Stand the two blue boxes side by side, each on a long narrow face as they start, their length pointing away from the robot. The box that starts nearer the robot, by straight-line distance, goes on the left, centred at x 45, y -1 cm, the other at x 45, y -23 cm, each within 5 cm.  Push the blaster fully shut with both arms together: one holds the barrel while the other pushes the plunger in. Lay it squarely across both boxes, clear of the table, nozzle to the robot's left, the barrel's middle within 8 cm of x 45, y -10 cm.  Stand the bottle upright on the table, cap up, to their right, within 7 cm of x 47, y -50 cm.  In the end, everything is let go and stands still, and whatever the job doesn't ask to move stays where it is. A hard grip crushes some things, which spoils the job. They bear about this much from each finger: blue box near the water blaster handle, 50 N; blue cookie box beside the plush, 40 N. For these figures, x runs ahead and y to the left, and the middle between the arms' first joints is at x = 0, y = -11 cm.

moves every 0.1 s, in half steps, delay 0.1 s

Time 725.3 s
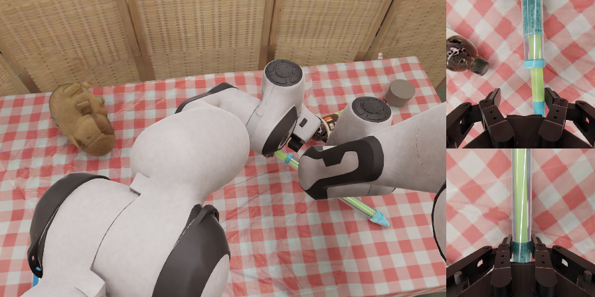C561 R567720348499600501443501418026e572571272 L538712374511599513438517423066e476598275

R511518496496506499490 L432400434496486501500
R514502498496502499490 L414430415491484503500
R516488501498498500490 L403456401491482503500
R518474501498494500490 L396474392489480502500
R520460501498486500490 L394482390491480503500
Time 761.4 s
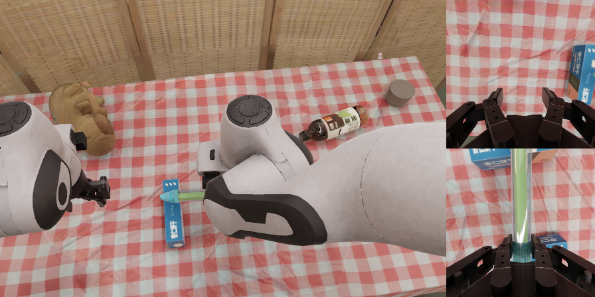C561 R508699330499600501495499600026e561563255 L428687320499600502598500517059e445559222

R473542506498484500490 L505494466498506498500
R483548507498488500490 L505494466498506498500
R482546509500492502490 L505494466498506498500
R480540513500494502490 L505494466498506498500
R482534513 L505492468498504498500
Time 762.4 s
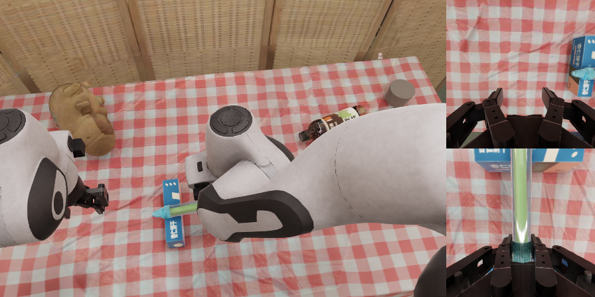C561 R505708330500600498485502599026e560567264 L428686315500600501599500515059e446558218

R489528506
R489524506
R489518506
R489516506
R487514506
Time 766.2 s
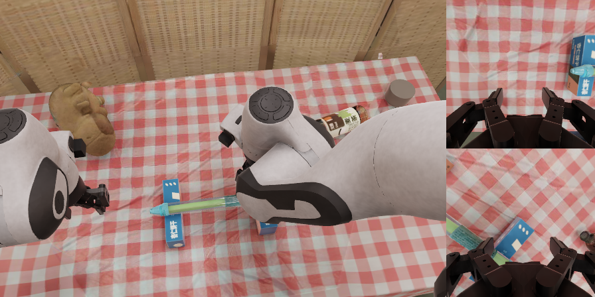C561 R524699351504598520568483572085e563565260 L428687315500600501599500515059e446558218

R548488526515554505500
R548490528515554505500
R546490530515554505500
R543492533513554504500
R541492537513554504500
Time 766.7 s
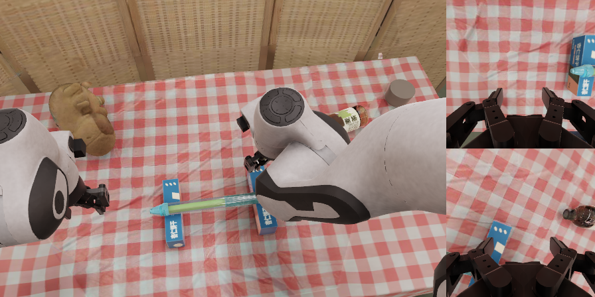C561 R532699356509596526587479546085e564565261 L428687315500600501599500515059e446558218

R540494541513554506500
R542496541513556504500
R544498542513556504500
R544498542514556502500
R546498542512556502500
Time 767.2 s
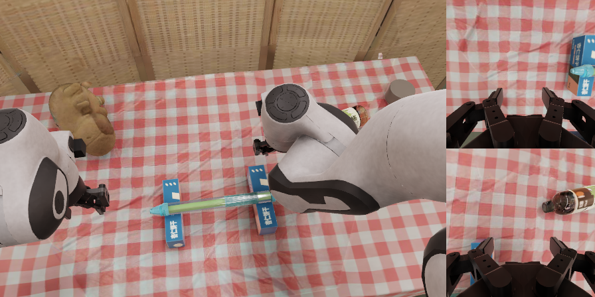C561 R541699364516594530598480508085e564567264 L428687315500600501599500515059e446558218

R546498542512556502500
R548498542512556502500
R548500540512556500500
R548500540512556500500
R548502540512556500500
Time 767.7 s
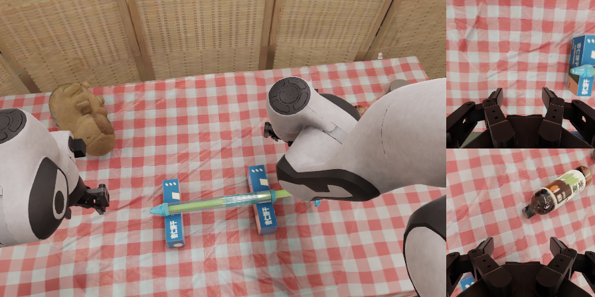C561 R549700371524592531595484473085e563570269 L428687315500600501599500515059e446558218

R548502542512556500500
R548502542512558500500
R548502542512558500500
R548504542512558500500
R548504542510558502500
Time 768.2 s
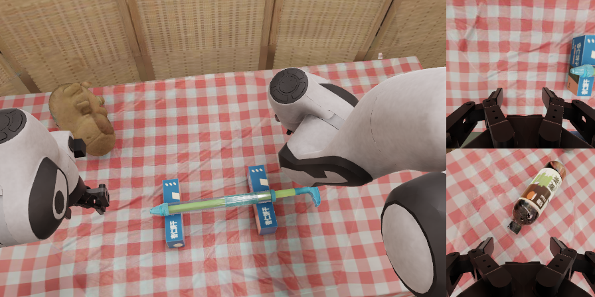C561 R557702377532590529582489444085e561573273 L428687315500600501599500515059e446558218

R548504540510558502500
R532502529506542503500
R528500527506540503500
R525500522506538503500
R525498520506538503500
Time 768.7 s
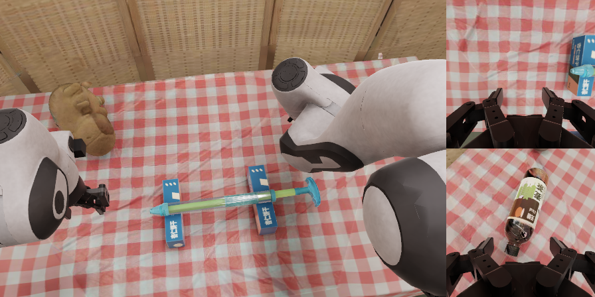C561 R564704384539589526564494423085e560577279 L428687315500600501599500515059e446558218

R518496513502530502500
R515496510501526504500
R513496508499526504500
R515496508499526504500
R517496509500526502500
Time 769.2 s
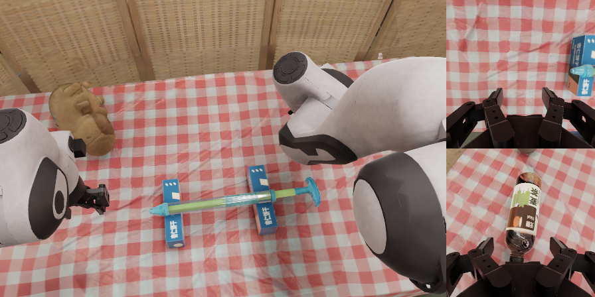C561 R567705387541588523550498414085e559580281 L428687315500600501599500515059e446558218

R517496509502526502500
R515496508502524502500
R510494504499518504500
R506492499497512504500
R503490496495510503500
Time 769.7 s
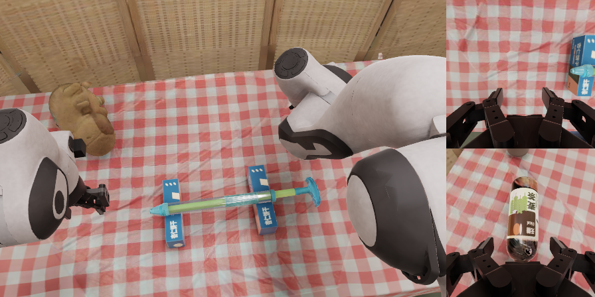C561 R570706389543588521543501410085e558582283 L428687315500600501599500515059e446558218

R501490494496508501500
R501490494496508501500
R501490494496508501500
R501490494495508503500
R503490494495508503500
R503490494495508503500
R503490492495506503500
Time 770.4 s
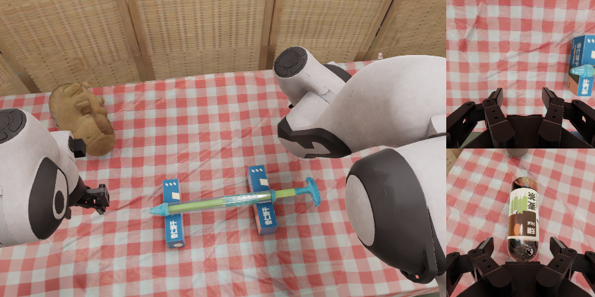C561 R570706389543588521542501409085e558582283 L428687315500600501599500515059e446558218

R503490492496506501500
R501492494
R501492494
R501492494
R501492494
R501492494
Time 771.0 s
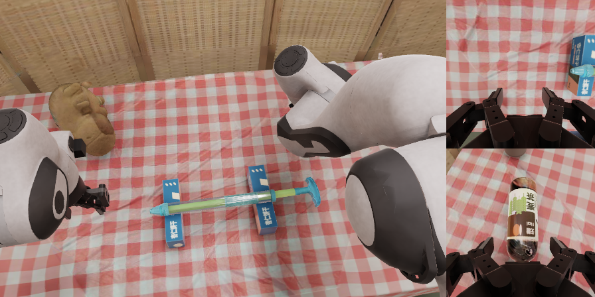C561 R570706389544588520540501408085e558582283 L428687315500600501599500515059e446558218

R499492496
R499492496
R499494496
R501496496
R501496496
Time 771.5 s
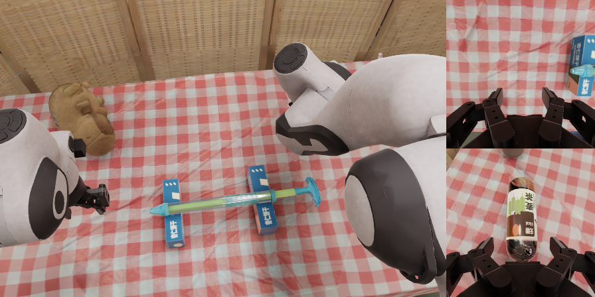C561 R570706389544588519539500408085e558582283 L428687315500600501599500515059e446558218

R501496496
R501496496
R501496496
R501496496
R510512502500500502500
R519528507500502502500
R532554513
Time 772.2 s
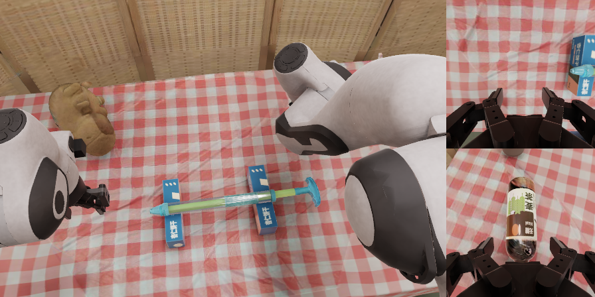C561 R570706389544588518539500408085e558583284 L428687315500600501599500515059e446558218

R542580519500504502500
R535576524
R530578529
R525572530
R518560529505498505500
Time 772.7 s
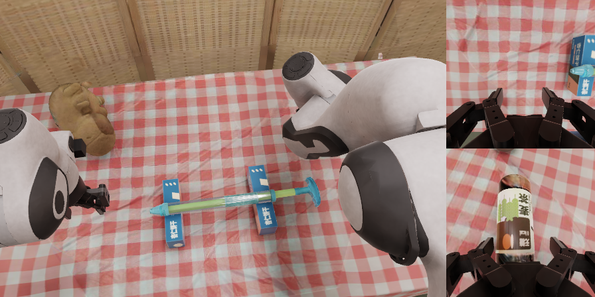C561 R577715389545588515537497407085e559587288 L428687315500600501599500515059e446558218

R514548527506498503500
R506534523506498503460
R503522521506498503460
R499514518506498503460
R502514512506500503460
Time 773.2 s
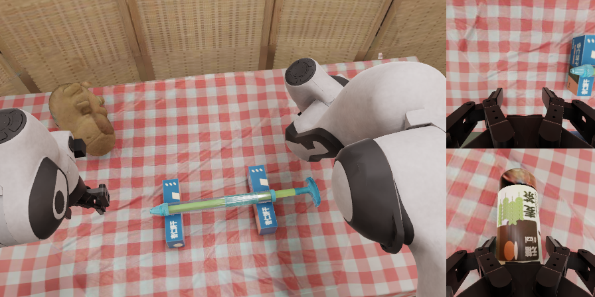C561 R578720391544588515537498407064e559591292 L428687315500600501599500515059e446558218

R503516509504500503460
R503518509504500503460
R503518509504500503460
R503518509504500503460
R503518509
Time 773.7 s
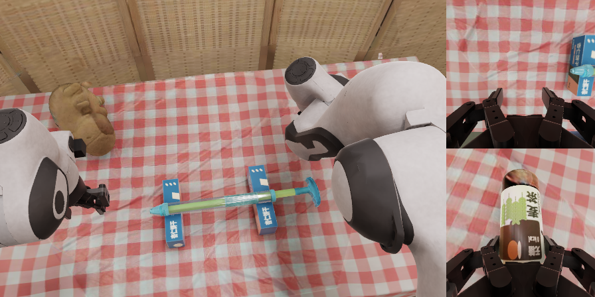C561 R578720391544588516537498407062e559591292 L428687315500600501599500515059e446558218

R503518509
R503518509
R503518509
R503494509502502511490
R503472509501502518490
R501428504497506532490
R500386500495506542490
R502366490494508550490
R503352480494506550490
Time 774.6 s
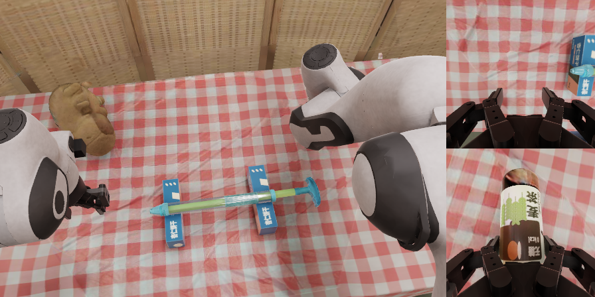C561 R579715393531594512533502406062e565588290 L428687315500600501599500515059e446558218

R502368462492506549490
R500390447492506551490
R498416437492506551490
R499432431492506551490
R501438431492506549490
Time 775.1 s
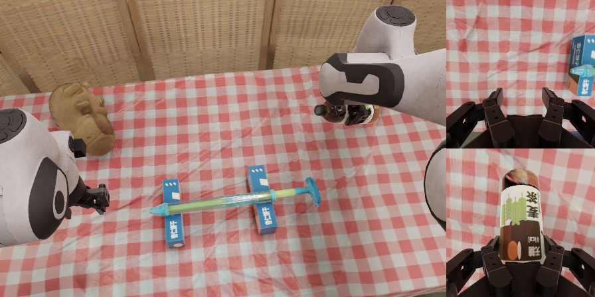C561 R581698388495600506523507403062e579579281 L428687315500600501599500515059e446558218

R501438433492506549490
R500436435492506549490
R498432435494506550490
R498432435494506550490
R498434435494506550490
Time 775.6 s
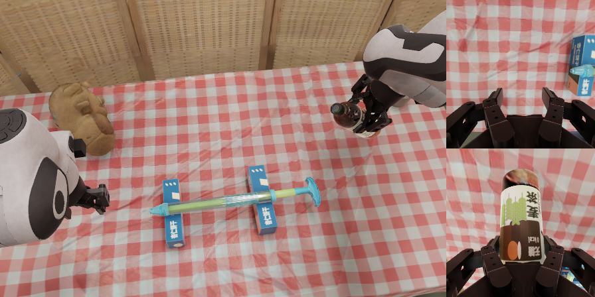C561 R584694380467594502515507401062e587576277 L428687315500600501599500515059e446558218

R499440431494506550490
R497444429494506550490
R498452423494506550490
R499458417494506552490
R500464411494506552490
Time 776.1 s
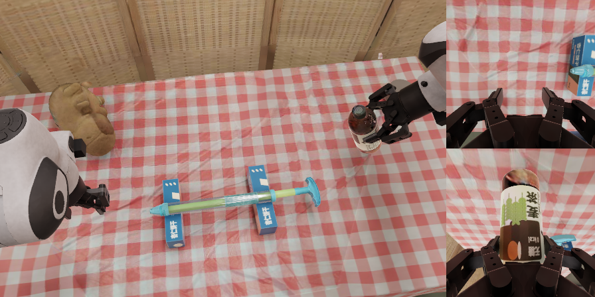C561 R586689370439579501506506400062e594575273 L428687315500600501599500515059e446558218

R501470409494508552490
R500476411493508554490
R500480411491508553490
R498502427493506545490
R495518442496504536490
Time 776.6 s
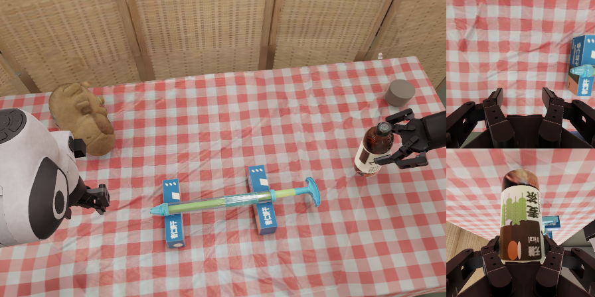C561 R590689353416554502498501400062e603577270 L428687315500600501599500515059e446558218

R490522462498502526490
R483520477499500518490
R482512487500498512490
R483504491501496508490
R488494496501498506490
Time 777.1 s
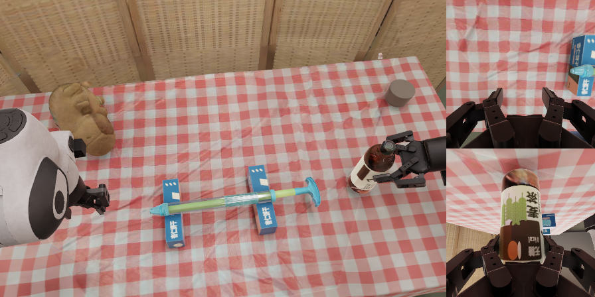C561 R590697349411546503496499400062e608581272 L428687315500600501599500515059e446558218

R492492499
R494494501
R496496501
R495496503
R495498503
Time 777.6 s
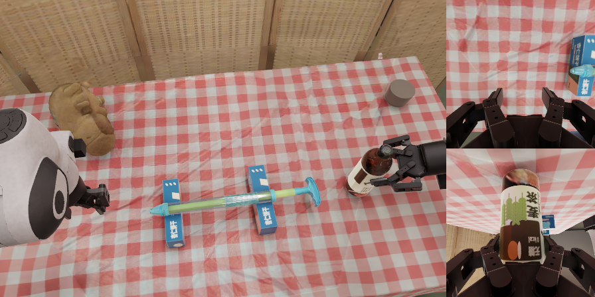C561 R589700348411545503496499400062e609583273 L428687315500600501599500515059e446558218

R495500505
R495496503
R495496503
R495496503
R495496503
R495496503
R495496503
R495496503
R495498503
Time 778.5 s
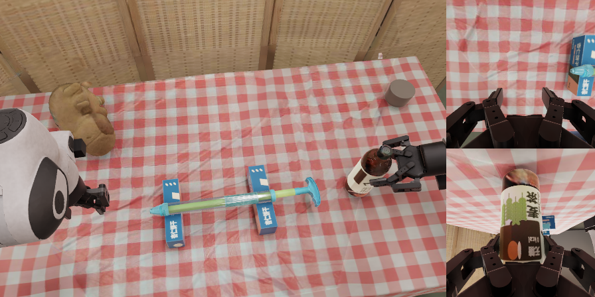C561 R589700348410544503496499400062e610583274 L428687315500600501599500515059e446558218

R496498501
R496498501
R496496499500498500523
R496496499500498500523
R498496500500498500523
R500496498498498500517
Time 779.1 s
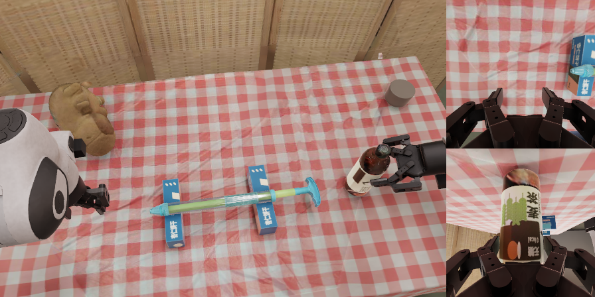C561 R589700349410544504496500400076e610584274 L428687315500600501599500515059e446558218

R515486494498498502509
R532478491
R565460488
R594446485
R606442481
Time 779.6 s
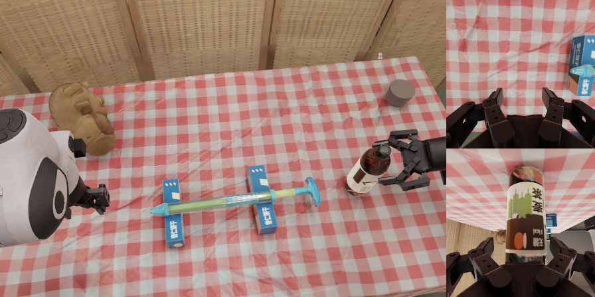C561 R593696351410543505496502400085e610584273 L428687315500600501599500515059e446558218

R605444477492498497500
R581458477490496496500
R556472479488496496500
R530486480488494496500
R513498480488494496500
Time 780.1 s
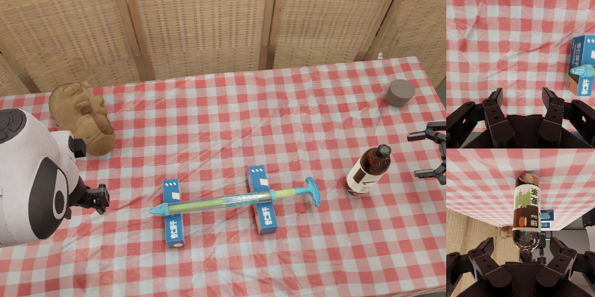C561 R609686351410542507494504400085e614584270 L428687315500600501599500515059e446558218

R505504479488494496500
R504506478488494496500
R504506478488494498500
R504506478488494496500
R505506481488496496500
R505504481488496496500
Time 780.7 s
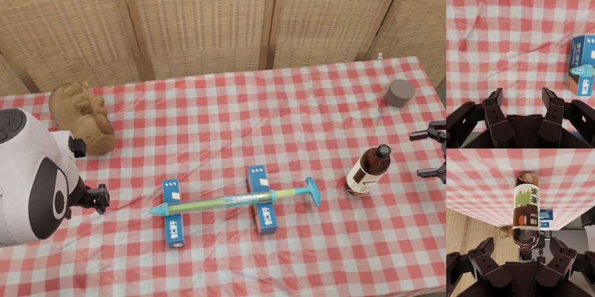C561 R609686350410542506495504400085e614584270 L428687315500600501599500515059e446558218

R505504481488496496500
R505504481488496496500
R505504481490496496500
R505504481490496496500
R505502483490496496500
R505502485492496497500
R504502487492496499500
R504502487492496499500
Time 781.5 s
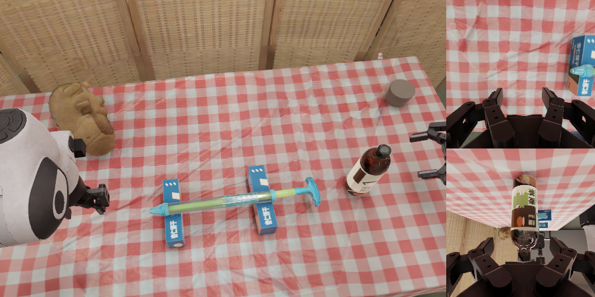C561 R610687350410543505496502400085e614584270 L428687315500600501599500515059e446558218

R504502487492496499500
R504502487494498497500
R504502487494498497500
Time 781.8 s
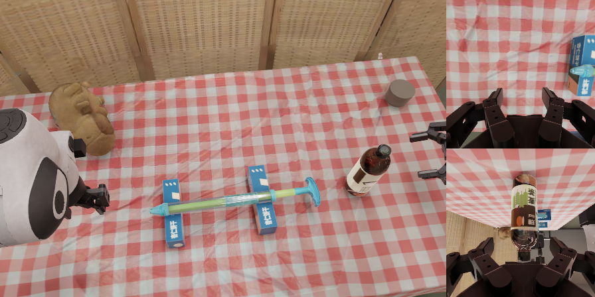C561 R610686350410543505496502400085e614584270 L428687315500600501599500515059e446558218

done
